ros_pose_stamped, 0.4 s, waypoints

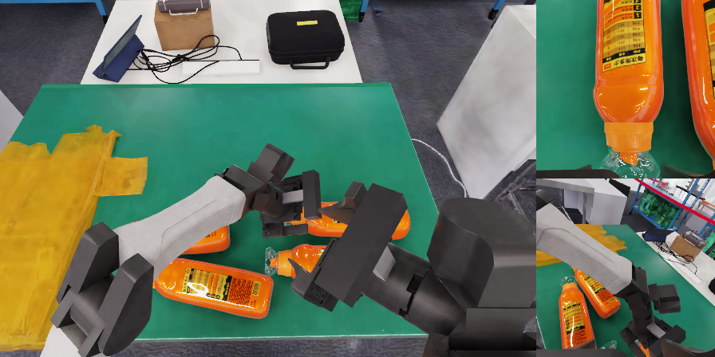R 285 -148 334, 62 71 -34, 79 -53 33, 72. L 476 -123 46, 22 -54 -81, -97 -2 -25, 74. Camera 108 -92 715, 58 0 -81, 2 -100 1
right_pose: {position: {x: 0.2850, y: -0.1478, z: 0.3343}, orientation: {x: -0.674, y: -0.465, z: -0.556, w: 0.143}}
right_gripper: {position: 0.0723}
left_pose: {position: {x: 0.4762, y: -0.1225, z: 0.0460}, orientation: {x: 0.655, y: -0.691, z: 0.286, w: 0.109}}
left_gripper: {position: 0.0737}

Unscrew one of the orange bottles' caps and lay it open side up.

right_pose: {position: {x: 0.2850, y: -0.1478, z: 0.3344}, orientation: {x: -0.674, y: -0.464, z: -0.557, w: 0.142}}
left_pose: {position: {x: 0.4693, y: -0.1224, z: 0.0368}, orientation: {x: 0.668, y: -0.684, z: 0.269, w: 0.115}}
left_gripper: {position: 0.0740}
